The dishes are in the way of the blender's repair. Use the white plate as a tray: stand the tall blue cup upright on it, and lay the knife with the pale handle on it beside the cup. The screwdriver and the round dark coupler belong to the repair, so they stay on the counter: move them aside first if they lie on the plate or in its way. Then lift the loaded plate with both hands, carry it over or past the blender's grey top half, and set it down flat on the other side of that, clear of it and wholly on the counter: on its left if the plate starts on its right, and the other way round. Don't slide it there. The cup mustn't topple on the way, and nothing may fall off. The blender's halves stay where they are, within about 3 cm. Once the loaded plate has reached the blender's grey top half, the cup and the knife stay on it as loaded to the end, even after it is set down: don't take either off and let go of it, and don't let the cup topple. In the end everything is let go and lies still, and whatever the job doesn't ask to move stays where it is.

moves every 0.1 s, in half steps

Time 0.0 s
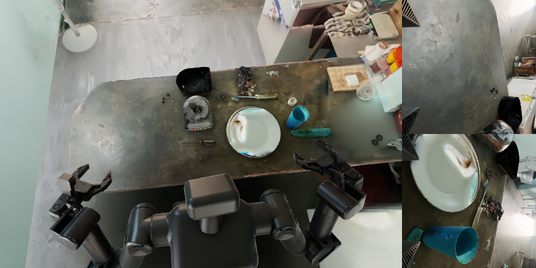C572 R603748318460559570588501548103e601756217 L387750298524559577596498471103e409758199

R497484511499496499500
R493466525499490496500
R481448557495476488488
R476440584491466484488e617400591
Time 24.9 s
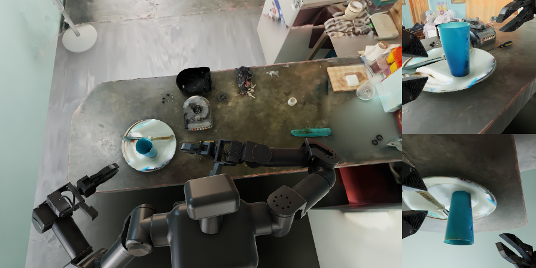C572 R472756317415547523455412513028e613726290 L399757297562547562467588467028e392745202

R500494500 L503492500
R500494500 L501492501
R499496501 L500494500
R497496500 L500494500
R499496499 L500494500
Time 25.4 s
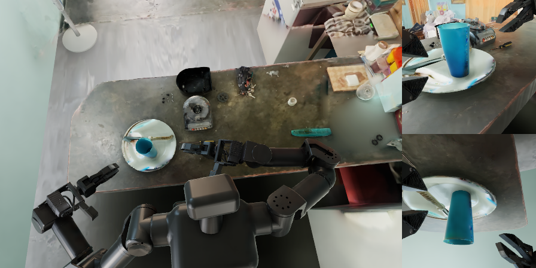C572 R472756317415547522455412513028e613726290 L400756297563547563467588467028e392745202

L500496500
Le504508504
Le505508503
hold
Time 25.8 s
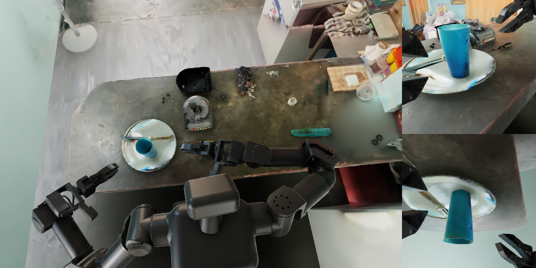C572 R472755317415547523455412512028e613726290 L399756297563546563467589468028e392745203

hold
hold
hold
hold
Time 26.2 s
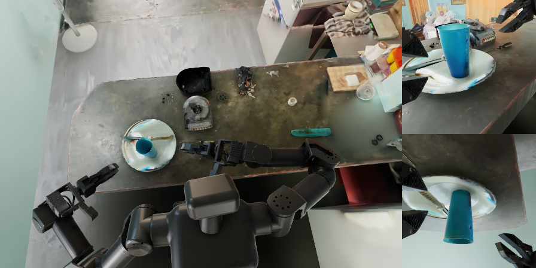C572 R472755317415547523455412512028e613726290 L400756297563546563467589467028e392745203

hold
hold
hold
hold
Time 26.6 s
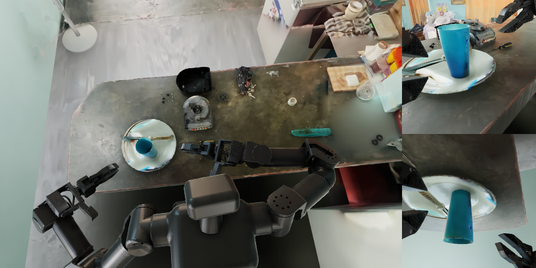C572 R472755317415547523455412512028e613726290 L400756297563546563467589467028e393746203

hold
hold
hold
hold
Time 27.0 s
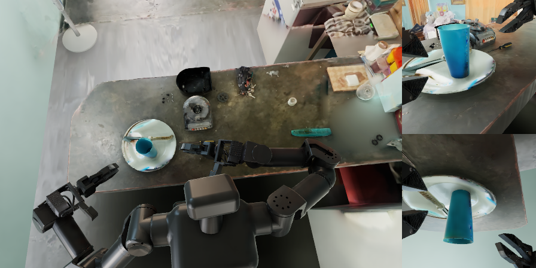C572 R472755317415547523455412512028e613726290 L400756297563546563467589467028e393746203

hold
hold
hold
hold
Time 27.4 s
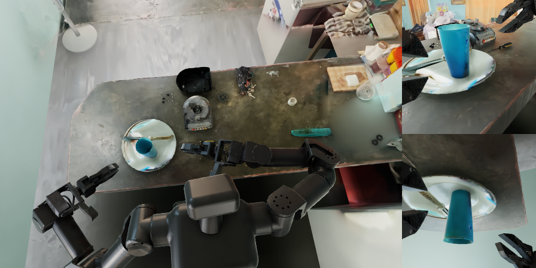C572 R472755317415547523455412512028e613726290 L400756297563546563467589467028e393746203

done
